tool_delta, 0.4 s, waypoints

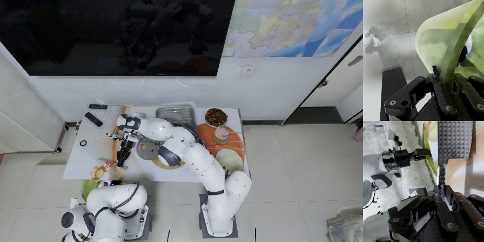R -370 1201 412, -29 45 -84, 25 89 39, 17. L -500 1350 201, 6 93 35, 4 -36 93, 20. Camera 1797, 2 85 53, 100 -2 0

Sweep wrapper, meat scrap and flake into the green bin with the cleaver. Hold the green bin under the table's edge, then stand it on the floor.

R493476551498487496483 L500500500500500500481
